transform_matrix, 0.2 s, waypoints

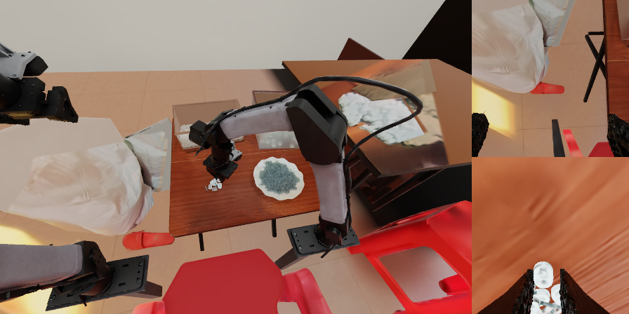R 256 -22 14, -1 0 -100, -69 -72 0, 23. L 273 348 306, 44 -2 -90, -3 -100 1, 94. Camera -104 28 577, 62 -17 -77, -19 -98 7
right matrix: 0.722 -0.692 -0.006 0.256 -0.692 -0.722 0.002 -0.022 -0.005 0.003 -1.000 0.014; gripper: 0.023
left matrix: 0.898 -0.031 0.438 0.273 -0.024 -0.999 -0.023 0.348 0.438 0.010 -0.899 0.306; gripper: 0.094

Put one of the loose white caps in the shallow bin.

right matrix: 0.722 -0.691 -0.017 0.256 -0.692 -0.722 -0.014 -0.022 -0.003 0.022 -1.000 0.005; gripper: 0.017
left matrix: 0.898 -0.031 0.438 0.273 -0.024 -0.999 -0.023 0.347 0.439 0.010 -0.899 0.306
